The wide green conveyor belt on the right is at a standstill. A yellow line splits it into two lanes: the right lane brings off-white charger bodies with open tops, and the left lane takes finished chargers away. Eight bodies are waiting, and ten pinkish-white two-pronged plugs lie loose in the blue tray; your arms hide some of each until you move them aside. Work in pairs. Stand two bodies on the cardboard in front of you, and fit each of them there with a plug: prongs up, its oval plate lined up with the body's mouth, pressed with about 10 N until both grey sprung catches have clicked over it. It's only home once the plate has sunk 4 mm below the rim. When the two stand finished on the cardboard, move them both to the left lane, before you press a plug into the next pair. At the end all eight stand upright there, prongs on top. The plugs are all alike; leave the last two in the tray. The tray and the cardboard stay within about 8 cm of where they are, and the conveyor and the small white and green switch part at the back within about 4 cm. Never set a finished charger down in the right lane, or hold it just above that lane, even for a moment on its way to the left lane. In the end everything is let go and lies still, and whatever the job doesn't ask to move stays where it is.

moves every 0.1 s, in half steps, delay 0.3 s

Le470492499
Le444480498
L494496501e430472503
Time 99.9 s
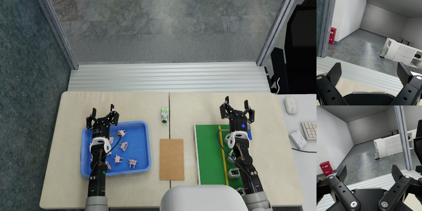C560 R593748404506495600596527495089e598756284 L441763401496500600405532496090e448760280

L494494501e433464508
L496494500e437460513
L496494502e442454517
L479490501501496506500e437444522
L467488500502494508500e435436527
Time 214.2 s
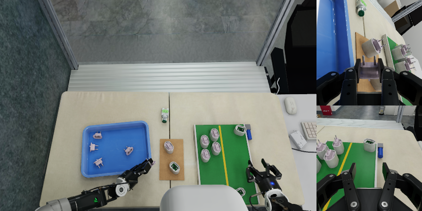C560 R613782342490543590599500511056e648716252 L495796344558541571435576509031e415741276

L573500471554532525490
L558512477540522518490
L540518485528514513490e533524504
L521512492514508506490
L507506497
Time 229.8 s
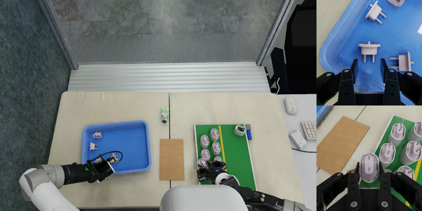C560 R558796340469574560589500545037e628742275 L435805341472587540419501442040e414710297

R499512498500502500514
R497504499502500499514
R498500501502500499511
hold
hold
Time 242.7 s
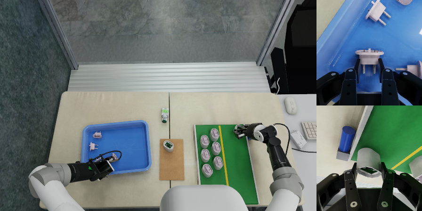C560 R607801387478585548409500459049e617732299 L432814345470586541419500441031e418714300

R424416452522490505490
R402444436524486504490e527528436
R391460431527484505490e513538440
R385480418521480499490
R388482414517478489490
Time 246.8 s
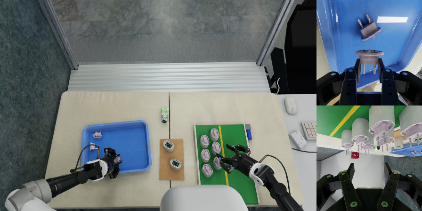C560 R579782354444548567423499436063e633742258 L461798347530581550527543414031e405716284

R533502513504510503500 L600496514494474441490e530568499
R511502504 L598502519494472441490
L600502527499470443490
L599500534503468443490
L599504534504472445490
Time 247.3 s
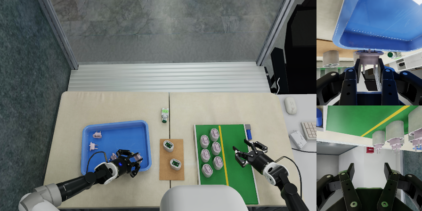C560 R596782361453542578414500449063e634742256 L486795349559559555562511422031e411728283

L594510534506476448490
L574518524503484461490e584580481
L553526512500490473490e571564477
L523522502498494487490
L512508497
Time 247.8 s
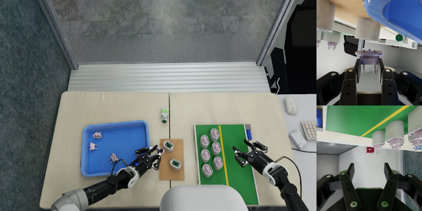C560 R596782361453542578414500449063e634742256 L509794360564524573577480440031e427747284

hold
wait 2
L511500519
L524500535
L528496535
L523498529502498499490e535512508
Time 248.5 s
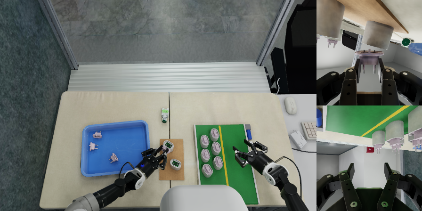C560 R596782361453542578414500449063e634742256 L513797360563519575577473442031e435754281

L512506516e527514496
L507514501
L493512503
L486504511
L491502509508500512490
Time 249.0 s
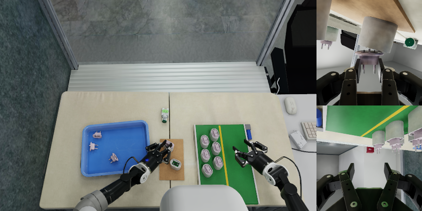C560 R596782361453542578414500449063e634742256 L518797367562518576578474443031e443756284

L497504504516500523490
L503506496518500523490
L503506496516500519490e506506495
L503510496511500517490
L503514496506500513490
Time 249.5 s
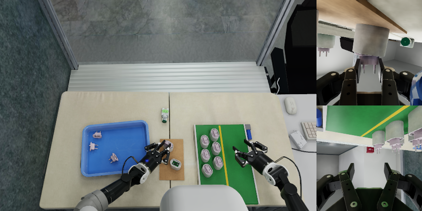C560 R596782361453542578414500449063e634742256 L516800368560519577580486441031e444756285

L501512497503500507490
L499512498
L499506498
L499506498
L499506498
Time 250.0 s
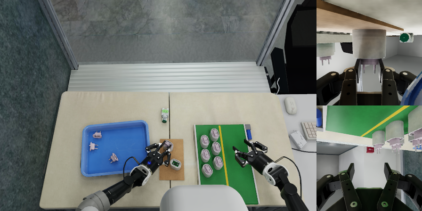C560 R596782361453542578414500449063e634742256 L517801367558519579581499441031e445757284

L499506498
L499506498
L499506498
L499506498
L499506498
L499506498
L499506498
L499506498
L499506498
L499506498
L500502500498500501519
L500500500498500501519
L501496502500500500515
L499496503
L486480489499500498500
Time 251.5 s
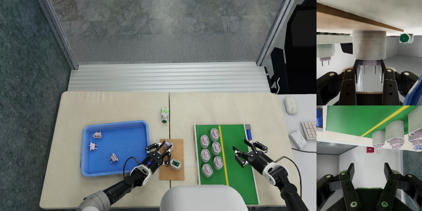C560 R596782361453542578414500449063e634742256 L517802367558519579581500441040e445757284

L474466475499502498500
L436466469488512493500
L409468468477520484500
L385484487474522488500
L386498499471522492500
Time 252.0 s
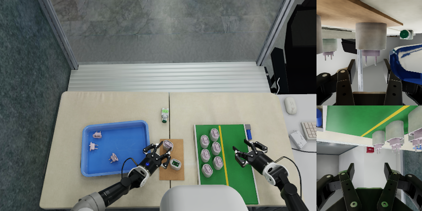C560 R596782361453542578414500449063e634742256 L516798365559520578580499440049e441756283

L375502512474514510500
L369502514476508525500
L367500509480504536500e448450489
L370500503483504544500e455454484
L380502482485510547500
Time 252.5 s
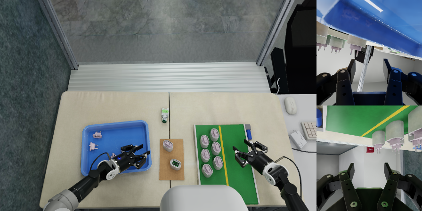C560 R596782361453542578414500449063e634742256 L488797359574536557566476429049e419742281

L384500472484516550500
L393500463486520549500
L403504460487520546500
L434518470490516534500
L459526484493512521500
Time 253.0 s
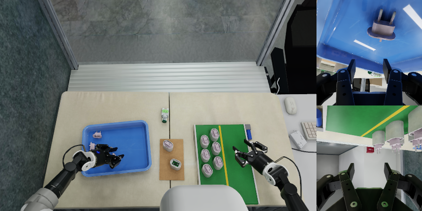C560 R596782361453542578414500449063e634742256 L457801354555573540566491426049e409730279

L484518494496506511500
hold
L504496505
L504496505
L504496503
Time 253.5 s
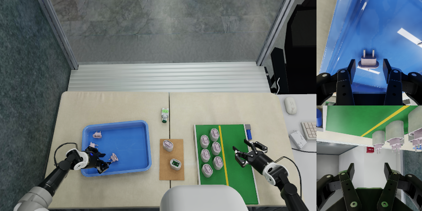C560 R596782361453542578414500449063e634742256 L444806348541587529559499419049e406725279

L503498501
hold
hold
hold
L511522508
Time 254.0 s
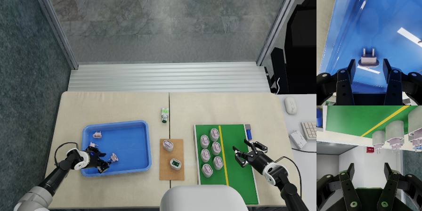C560 R596782361453542578414500449063e634742256 L444805348541587529559500419049e407726279

L521544516500504500500
L527546514
L522534509
L512518506499500498467
L506508499499500498467
L501502497500500500478
L499502498500500500486
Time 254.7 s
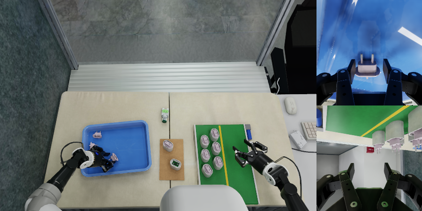C560 R596782361453542578414500449063e634742256 L448813352541586529557500418044e412730283

L498502496500500500486
L498502496498500501486
L498502496
hold
hold
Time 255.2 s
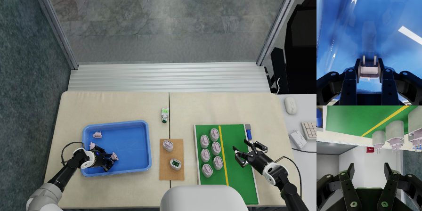C560 R596782361453542578414500449063e634742256 L449813352542586529557500418031e412731283

Le506526484
Le517550470
L507506497e526562465
L504506494e533564466
L498518481e542568467
L494530470493502503490
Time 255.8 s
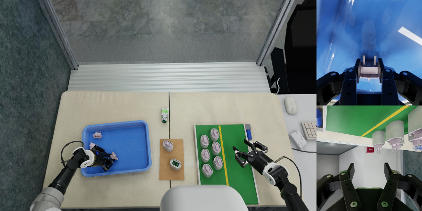C560 R596782361453542578414500449063e634742256 L448813352541587529557501418031e413735281

L491532467491502504490
L482520477495502507490
L489512487
L496504495
L495502498
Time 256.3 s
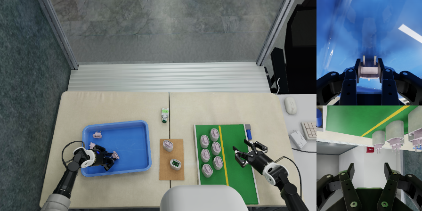C560 R596782361453542578414500449063e634742256 L450812353543585530558500418031e418743277

L495502498
L495500498
L495500498
L496500500
hold
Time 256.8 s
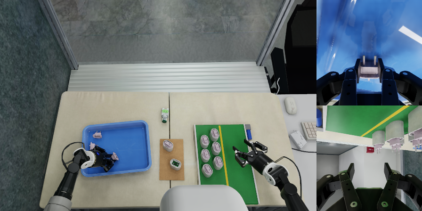C560 R596782361453542578414500449063e634742256 L449813352542586529557500418031e419745276

hold
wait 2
L501472497504502500490
L505444496509506500490
L524426486530524499490
L539424475549540501490
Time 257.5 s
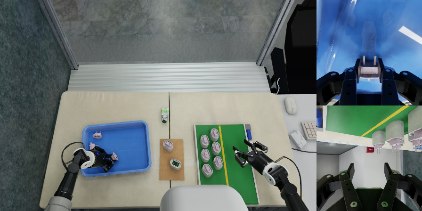C560 R596782361453542578414500449063e634742256 L449813351541586529557500418031e418745275

L543448461555542504490e452472432
L545468460559540507490e462476436
L549482459558540514490
L552484461557538517490
L557486466559536520490
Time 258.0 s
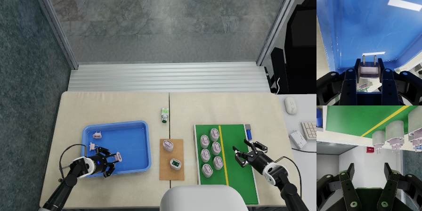C560 R596782361453542578414500449063e634742256 L456798346549574547533534412031e410741263

L557488470561534524490
L561490475558534528490
L561492479556532528490
L562492486557530530490
L564494489556528533490
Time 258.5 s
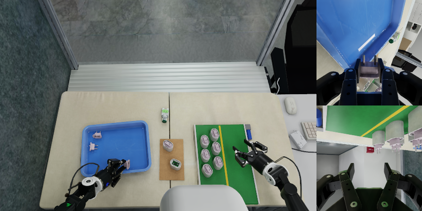C560 R596782361453542578414500449063e634742256 L468796339553554566492580441031e408741252

L569494491555524536490
L572492496555522536490
L583492498552518539490
L589492501551514542490
L606490502548510544490
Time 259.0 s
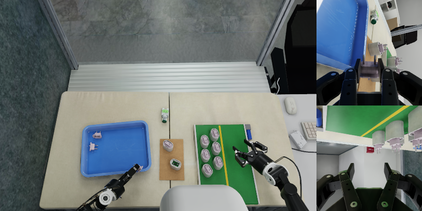C560 R596782361453542578414500449063e634742256 L482795336555535576452588494031e413747251

L612492506544506545490
L621492506540506545490
L619496507535504545490
L594504506526502532490
L570514506516502519490
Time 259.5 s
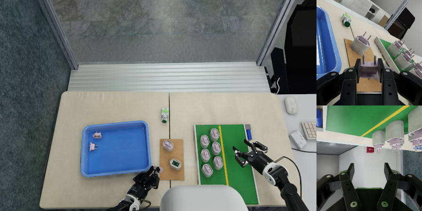C560 R596782361453542578414500449063e634742256 L502796336551524583423556531031e425757255

L534512506507500510490
L513498505
L502496504
L502496504
L502496504
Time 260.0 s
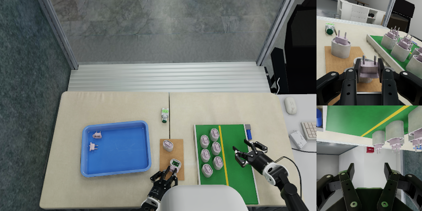C560 R596782361453542578414500449063e634742256 L521799337546520587412526541031e442765262

L502496504
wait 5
L509498518
L517496536
L519496540502502499490
L516500532
L508506516
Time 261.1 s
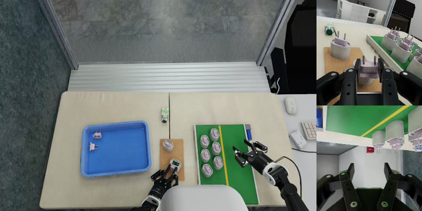C560 R596782361453542578414500449063e634742256 L522798338546520586412526540031e442765263

L503510505
L492510506
L482506509
L486506507506500513490
L495508503512500525490
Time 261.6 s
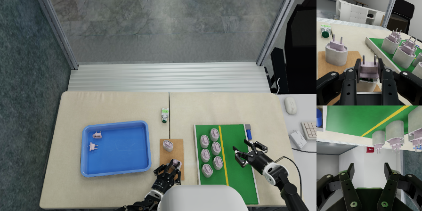C560 R596782361453542578414500449063e634742256 L525799344547519586413526542031e446765268

L503508496513500527490
L505508497511500523490
L504510498507500519490
L503512496504500513490
L501512497502500508490
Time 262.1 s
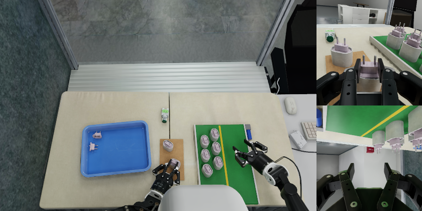C560 R596782361453542578414500449063e634742256 L523800345544520588410512543031e446764269

L501512497
L498510496
L499506498
L499506498
L498506496
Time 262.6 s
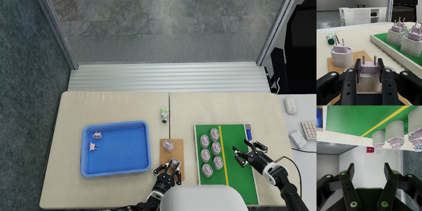C560 R596782361453542578414500449063e634742256 L524802345542520589410501543031e448764271

L498506496
L499506498
L499504498
L499504498
L499504498
L499504498
L499504498
L499504498
L499504498
R474492488496492495500 L499502498500500500519
R448486476492486493500 L500498500500500500519
R409488459487476491500 L501496502500500500515
R383498446482468486500 L500492504
R369496441484464485500 L484472490501502497500
R369496441486464485500 L469452473
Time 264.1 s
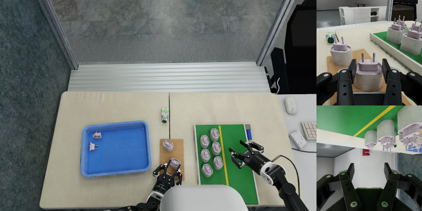C560 R591781358451545574417500445063e634741256 L524803344542521588410501543046e448764271

R370512443485464483500 L423446488497514493500
R372526446488464484500 L390448507494524487500e366434489
R379546452490468485500e433550541 L355454526494516492500e364418486
R387562455490470485500e425552534 L356466519488512493500
R416564469493480490500 L355468499488498499500
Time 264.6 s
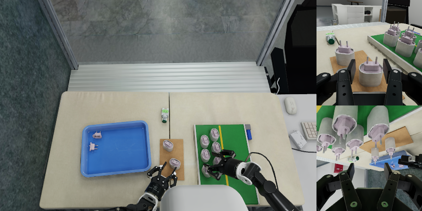C560 R557785341440566545440500420063e629745263 L516795340551522583414507550048e434758269

R446558484497488495500 L354466482489486505500
R475534494499494498500 L365470483502484508500
R490508498 L368464504517484512500
L401470517521486512500
L428476526524490513500
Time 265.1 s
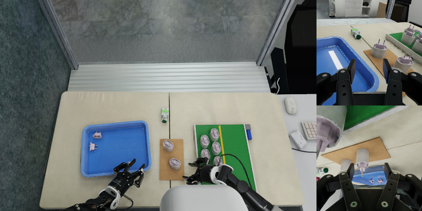C560 R537798333440574530455500411063e616754270 L484789340553530579415517551048e409740263

L467484518517496507500
L488490508507498501500
L499492503
L501492502
L502492504
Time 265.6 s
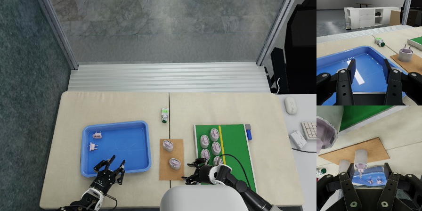C560 R536800333440574529456500410063e615755270 L461783343542522588410501543048e402731258

L502492504
L502494504
L501496502
L503496501
hold
hold
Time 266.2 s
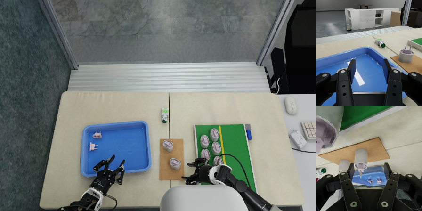C560 R536799333440574529456500410063e614755270 L461783343542521588410501543048e402731258

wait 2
R481508520
R461514543
R444528558
R438542561
R454538538
R473526518
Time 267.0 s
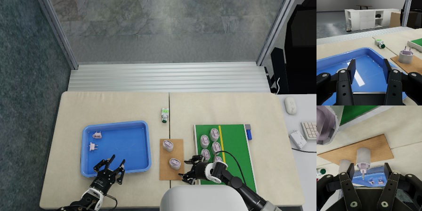C560 R531802338440574529456500410063e610756274 L461782343542520588410501543048e402731258

R491516504500498500460
R496504502498498501460
R500500500498500501470
R500500500500502500485
R500502500500502500485
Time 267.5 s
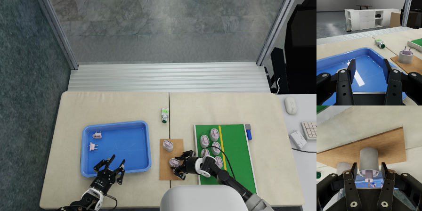C560 R524809345439574529457500410044e600757281 L461782343542520588410501543048e402731258

R500502500500500500485
hold
hold
R502470499
R503440501498502501490
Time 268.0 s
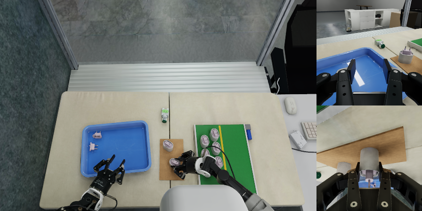C560 R524809345439574529457500410037e600757281 L461782343542520588410501543048e402731258

R518400505498512505490
R533374504498518510490
R563386503496532520490
R588410502492546526490
R611442495492552529490
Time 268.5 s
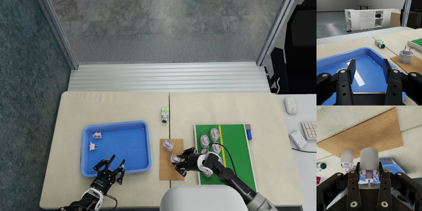C560 R526794345439573531452497412037e604756279 L461782343542520588410501543048e402731258

R618456492494554529490
R626486479498554519490
R627504470504554509490
R609538445499550485490
R590562423492546464490
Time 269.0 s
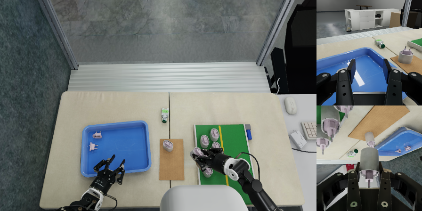C560 R547775346439561551425479437037e617755265 L461782343542520588410501543048e402731258

R554586423485534465490
R534608432480524472490
R517602456485514483490
R505584478492506493490e462518472
R501552493e469516482
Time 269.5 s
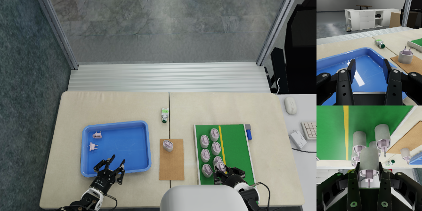C560 R573785334477568570404494475037e621753240 L461782343542520588410501543048e402731258

R498528496
R501510502500500500514
R500504500500500500514
R498500501502500499511
hold
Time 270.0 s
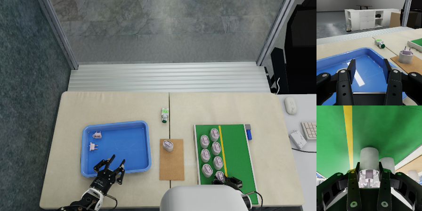C560 R575803328488574566402500481037e614757235 L461782343542520588410501543048e402731258

hold
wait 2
R500472491
R502446481500498500500
R489408492500488500500
R475386503500482500500
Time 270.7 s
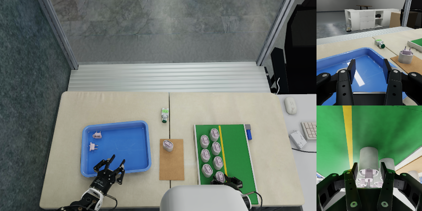C560 R575803328488574566402500482049e614757235 L461782343542520588410501543048e402731258

R447406550504468500511
R424442586504458500511
R415466604504454500507
R410476603504452500500
R411504601504452500500e479482635
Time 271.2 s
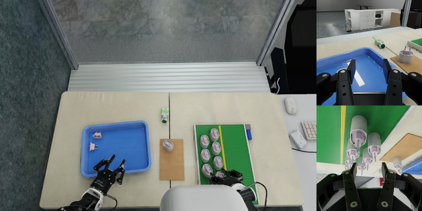C560 R567784330476575561407499464056e619755245 L461782343542520588410501543048e402731258

R412526598504454500500e470476626
R426552587502460499500
R430564576503464501500
R453564549500478500500
R472556529500490500500
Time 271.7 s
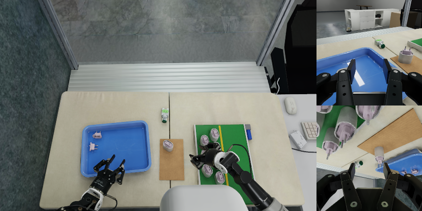C560 R545787354452574547430500429060e612753276 L461782343542520588410501543048e402731258

R486532511
R495508503
R498496501
R498498501
hold
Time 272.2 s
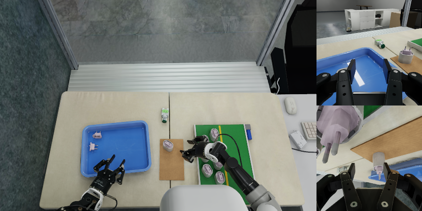C560 R536800363446574539441499420060e602753288 L461782343542520588410501543048e402731258

R478502506
R458506509
R426514518
R409524524
R418528519
R441532515
R469528510
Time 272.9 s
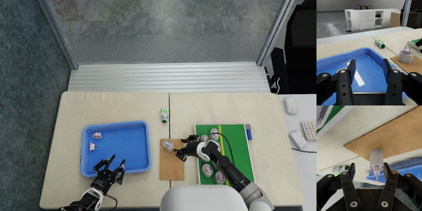C560 R526803366446574540441500420060e595753291 L461782343542520588410501543048e402731258

R483518506
R493508503500500500461
R496500500500500500461
R498498501500500500473
R500500500500500500485
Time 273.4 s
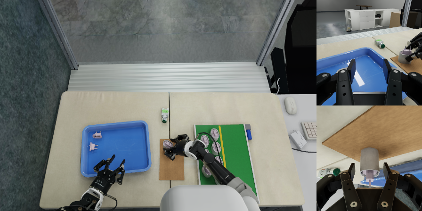C560 R516809369446574540441500419060e583752295 L461782343542520588410501543048e402731258

R500500500500500500485
R500500500500500500485
R504470498
R505440496
R524418475503512505490
R542412453503522510490
R569450418502530514490
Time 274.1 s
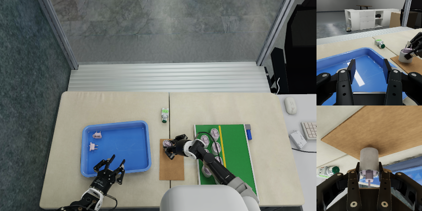C560 R516805368446574539441500419037e585753293 L461782343542520588410501543048e402731258

R585482399502536517490
R594508381494538512490
R594508381493538508490e550522345
R596510382492534502490e545506354
R599512383489530496490
